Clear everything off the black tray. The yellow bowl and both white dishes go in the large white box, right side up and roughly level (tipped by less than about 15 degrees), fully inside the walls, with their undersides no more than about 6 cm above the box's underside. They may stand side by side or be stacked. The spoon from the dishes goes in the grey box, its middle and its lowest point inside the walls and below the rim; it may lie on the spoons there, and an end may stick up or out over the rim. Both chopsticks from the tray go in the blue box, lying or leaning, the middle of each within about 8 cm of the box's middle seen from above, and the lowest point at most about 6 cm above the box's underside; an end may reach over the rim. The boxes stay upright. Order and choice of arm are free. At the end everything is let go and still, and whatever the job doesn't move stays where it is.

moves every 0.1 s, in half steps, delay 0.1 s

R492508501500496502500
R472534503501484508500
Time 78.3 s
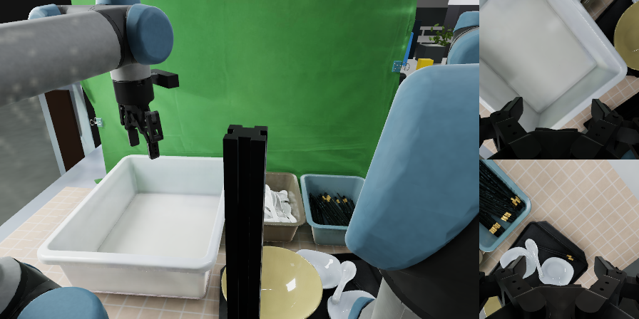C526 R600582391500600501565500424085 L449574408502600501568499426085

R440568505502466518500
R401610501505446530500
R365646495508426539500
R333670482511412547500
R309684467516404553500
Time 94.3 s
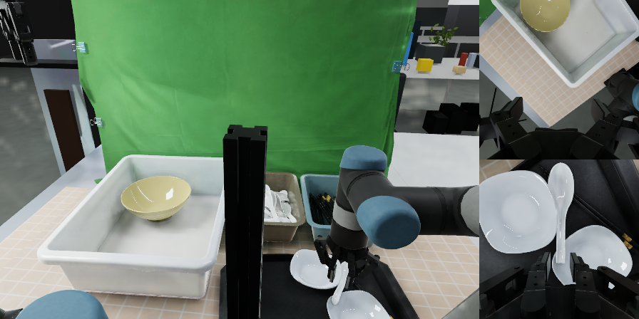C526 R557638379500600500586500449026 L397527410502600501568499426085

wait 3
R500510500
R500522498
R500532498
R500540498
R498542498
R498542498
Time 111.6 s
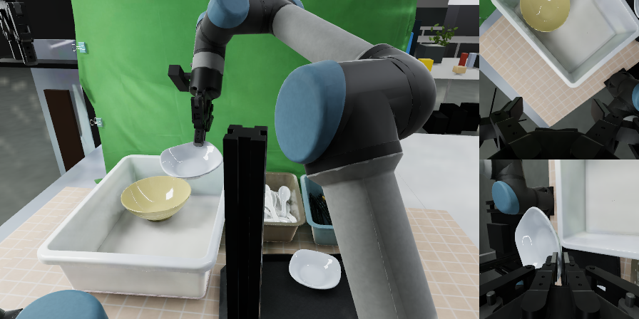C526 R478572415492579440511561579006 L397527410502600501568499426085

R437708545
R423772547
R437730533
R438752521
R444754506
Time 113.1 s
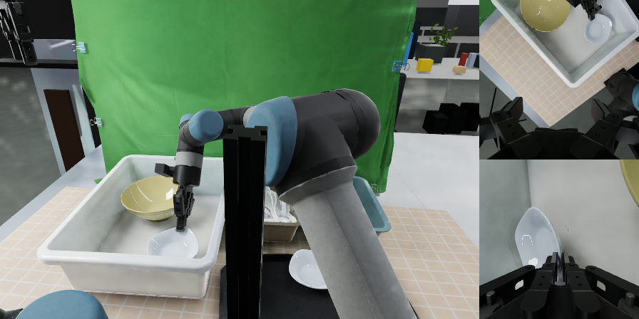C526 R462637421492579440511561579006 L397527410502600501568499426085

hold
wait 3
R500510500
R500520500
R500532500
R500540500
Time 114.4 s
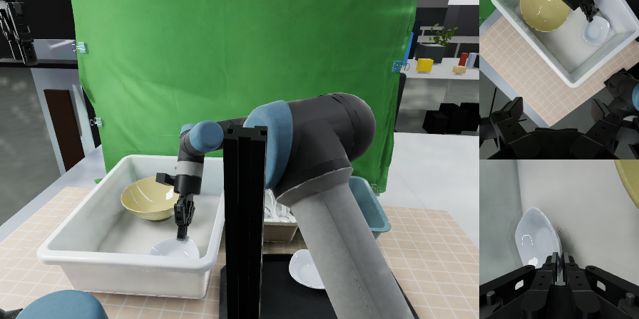C526 R462645420492579440511561578006 L397527410502600501568499426085

R500534500
R500524500502502500520
R502516500500502500520
R502512500500500500519
R502510500500500500519
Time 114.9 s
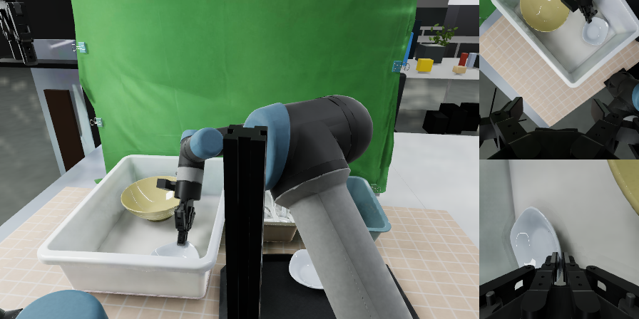C526 R462648420491579440511561579012 L397527410502600501568499426085

R504484516500500500514
R506460532
R506414536
R506374538
R517346524
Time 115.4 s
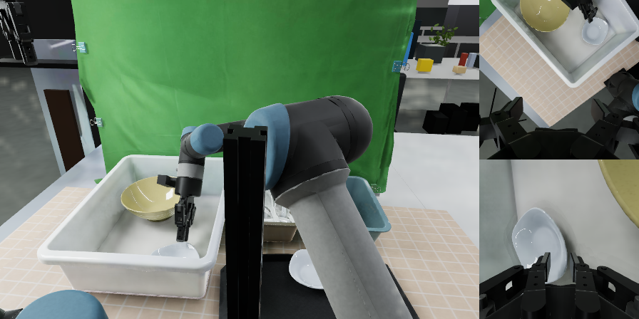C526 R462643423491579439512561578026 L397527410502600501568499426085

R526324513
R525358505
R549364492508512495500
R572372480515524490500
R599376467521534486500
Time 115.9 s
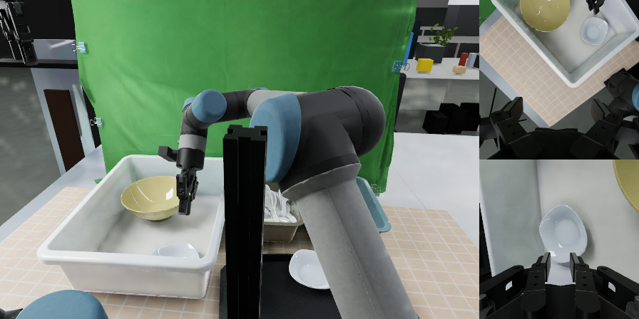C526 R468620423490580441516559579026 L397527410502600501568499426085

R620380456524540483500
R598410463519532488500
R593424466517528488500
R583434469515524490500
R562452477511518493500
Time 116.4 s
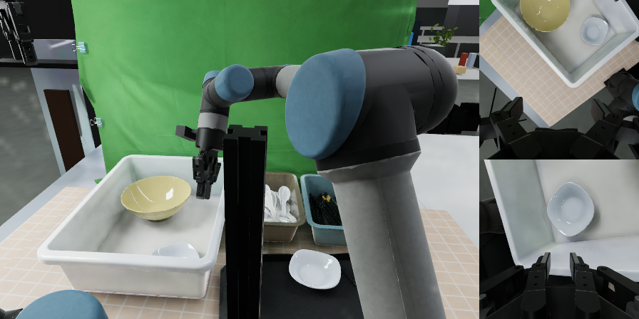C526 R481607418488586450532551580026 L397527410502600501568499426085

R545466485508512495500
R527478493506508497500
R516486498
R508490501
R506492501
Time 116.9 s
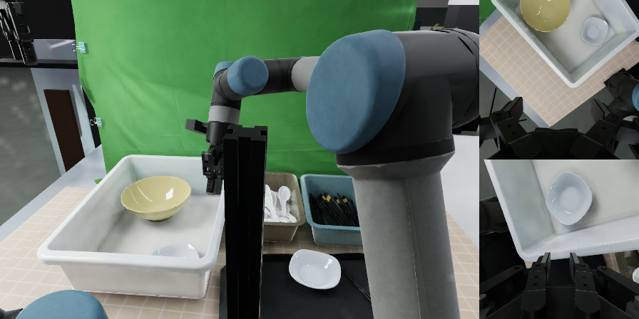C526 R486604416487588454537548580026 L397527410502600501568499426085

R504494502
R502496502
hold
hold
hold
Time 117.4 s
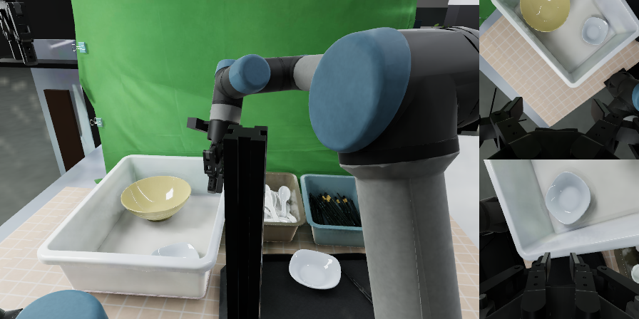C526 R487603416487588454537547580026 L397527410502600501568499426085

hold
R506502501
R525504505502504500500
R555508510506508499500
R592514514510514497500
R631522516513520494500
R666530512517526494500
R697540502521532492500
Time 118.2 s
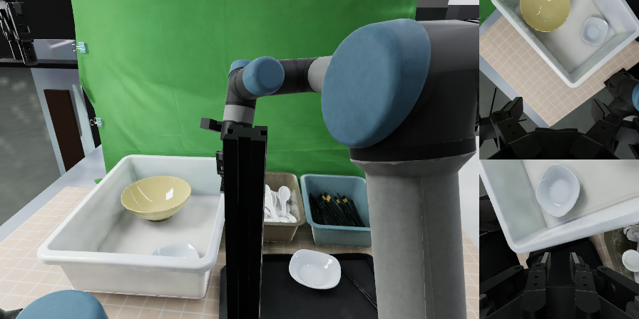C526 R499605418485590459543543579026 L397527410502600501568499426085

R720550488523538489500
R736560468525542487500
R744570447526546485500
R688558451519536488500
R686566433521538486500
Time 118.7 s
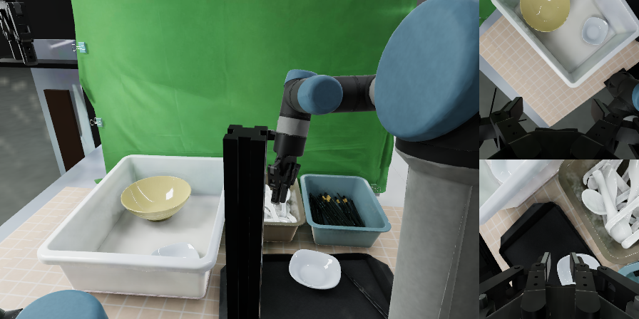C526 R535614414484596476563529572026 L397527410502600501568499426085

R682574415520540484500
R687588395522544481500
R685598377522548479500
R672606366522548479500
R651608360520546478500
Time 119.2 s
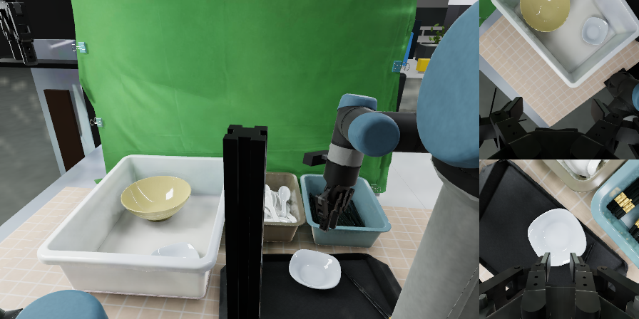C526 R563626399489599490580515559026 L397527410502600501568499426085

R630606363518544480500
R604600372514540480500
R582588386512534483500
R560574405509528487500
R540554429507520489500
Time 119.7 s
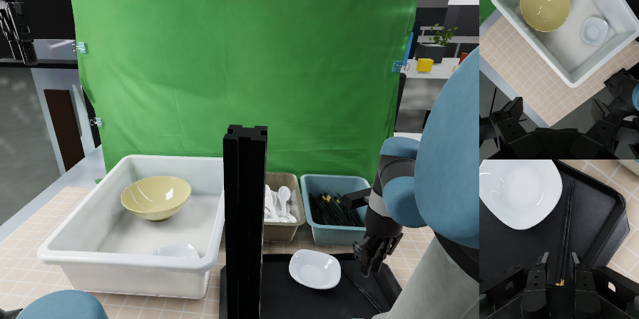C526 R578639382497600498590503543026 L397527410502600501568499426085

R525536453503514494500
R513522472502508496500
R506512485
R503506494
R502504496
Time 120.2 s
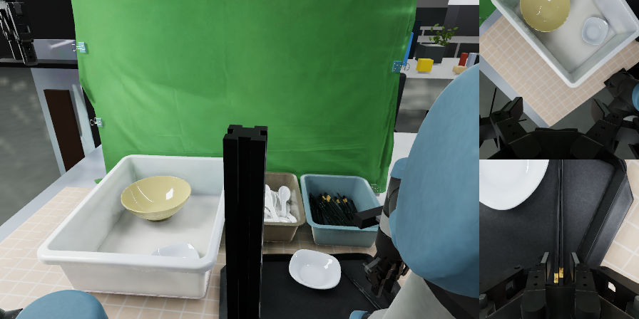C526 R581643377500600500592500538026 L397527410502600501568499426085

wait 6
R500510498
R500522496
R499532494
R499540494
R499544494
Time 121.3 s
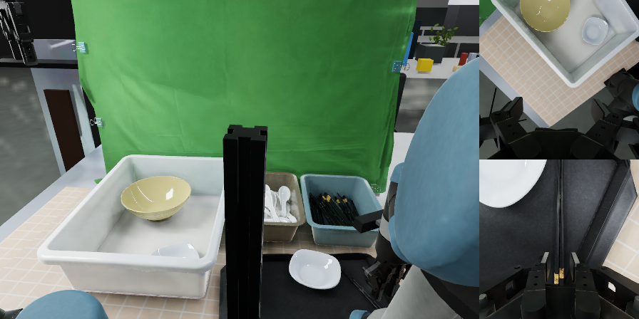C526 R581647376500600500593500538026 L397527410502600501568499426085

R498546496
R498542498
R498538498
R500530498
R500524498
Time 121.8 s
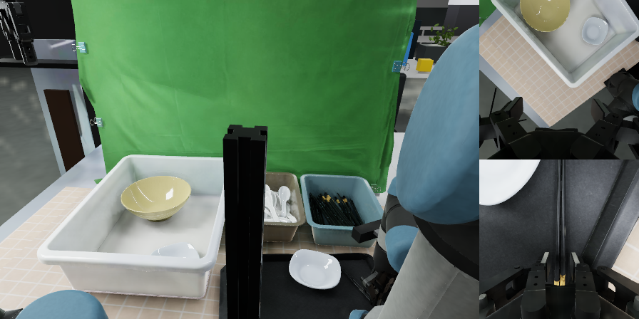C526 R581652376500600500593500538026 L397527410502600501568499426085

R500516500
R500512500
R500508500
R498504500
R498502500500500500487
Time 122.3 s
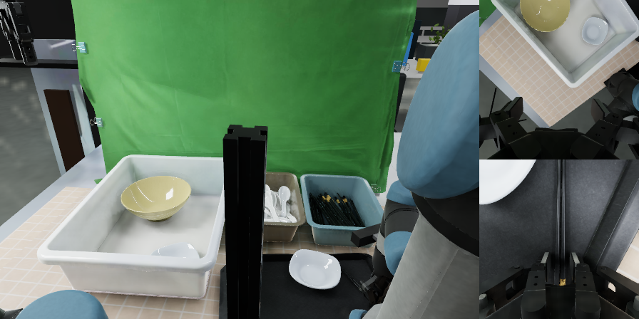C526 R581654375500600500593500538026 L397527410502600501568499426085

R498500500500500500487
R498500500500500500487
R500500498
R500476500500500500494
R500454500
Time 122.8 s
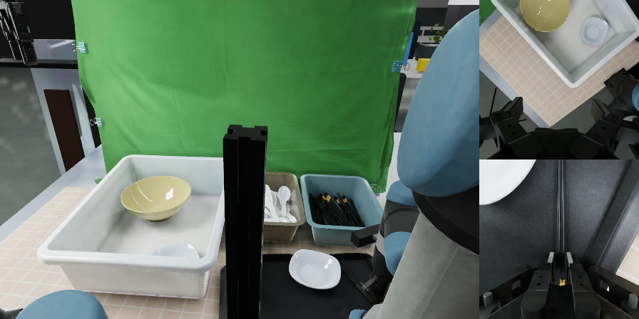C526 R581654375500600500593500538013 L397527410502600501568499426085

R500412500500500500487
R500380502500500500487
R501354510500500500487
R500340518
R501344546502508500490
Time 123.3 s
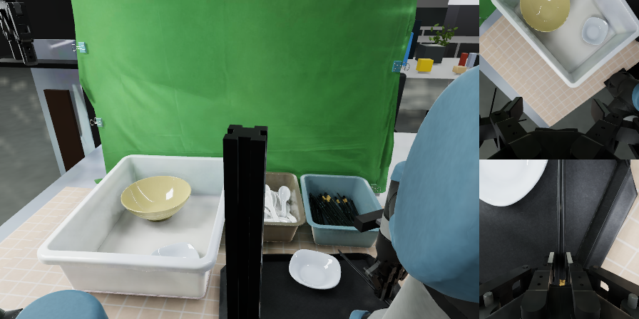C526 R581640376500600500593500538012 L397527410502600501568499426085

R500352570502518500490
R501376584502522500490
R500398589502524500490
R500432568500518500490
R499456546500512500490
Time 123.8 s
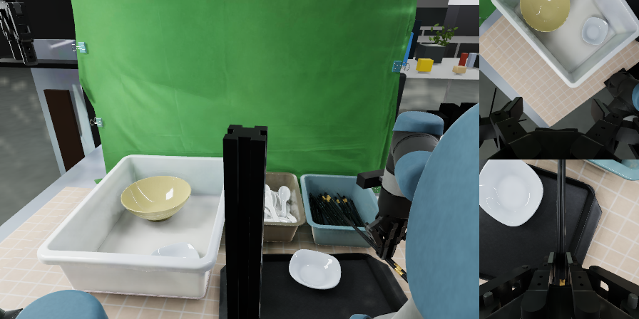C526 R581621386500600500596500529012 L397527410502600501568499426085

R499476528500506500490
R500486514
R501492508
R500494504
R500496502
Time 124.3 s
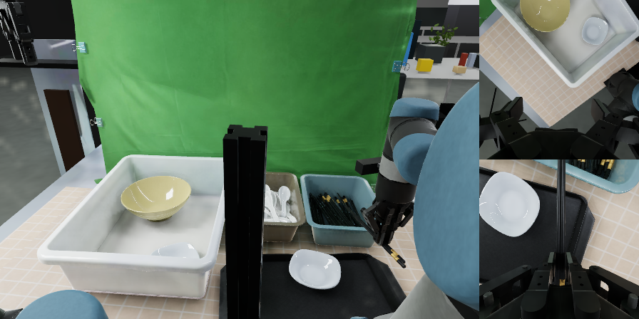C526 R581618390500600500596500527012 L397527410502600501568499426085

hold
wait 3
R501498512500502500490
R505494546500510500490
R511492595500518500490
R515498653500528500490
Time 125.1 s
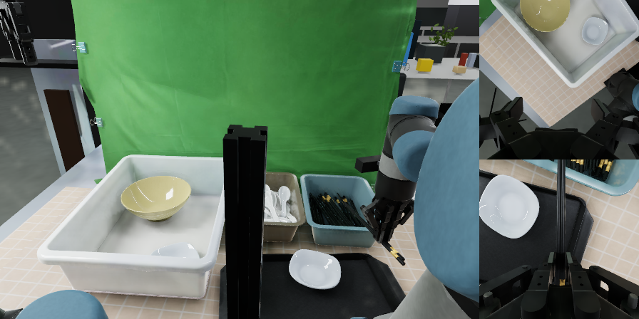C526 R582617395500600500597500523012 L397527410502600501568499426085

R515510706500538500490
R511534744500544500490
R506534699500536500490
R501556705500536500490
R494572696502534500490
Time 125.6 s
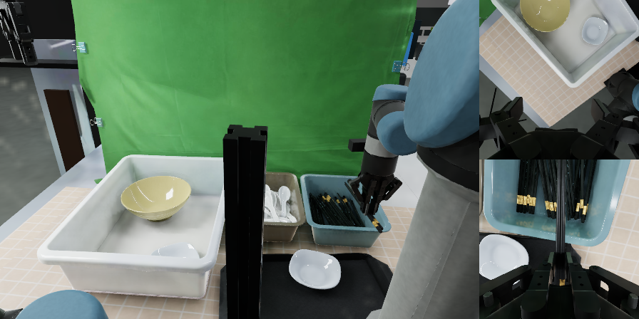C526 R583620423500600500600500506012 L397527410502600501568499426085

R489580686502532500490
R489574654502528500490
R490556606500518500490
R493536563500512500490
R496522533
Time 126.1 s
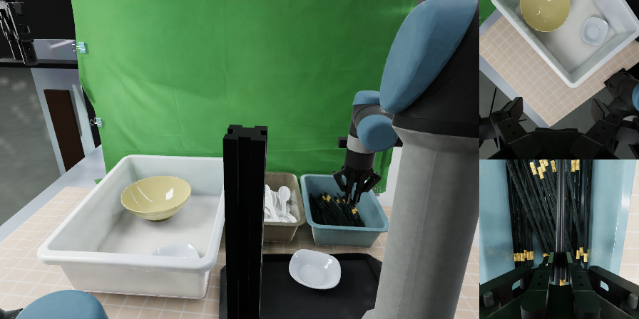C526 R582630446500600500600500491012 L397527410502600501568499426085

R498512516
R499506508
R500504504
hold
hold
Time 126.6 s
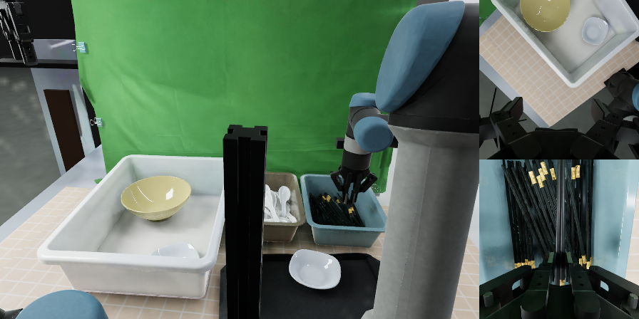C526 R582631447500600500600500490012 L397527410502600501568499426085

hold
R500510500
R500522500
R500534498
R500542498
R500546496
R500548496
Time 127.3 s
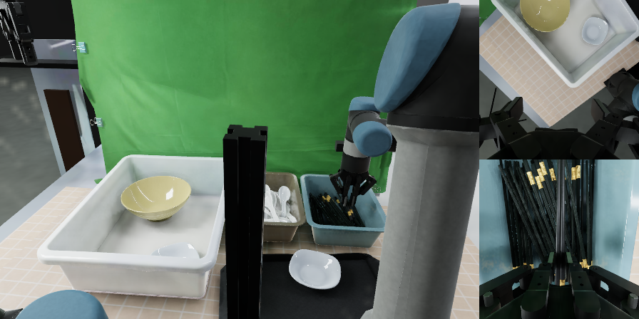C526 R582635448500600500600500490012 L397527410502600501568499426085

R499550494
R499550494
R499550494
R499548494
R499542494
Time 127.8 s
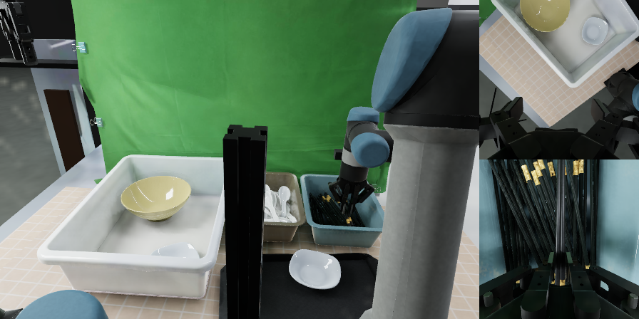C526 R582642448500600501600500490012 L397527410502600501568499426085

R499536494
R499526494498500500514
R499518494498500500512
R500512496498500500512
R500508496500500500512
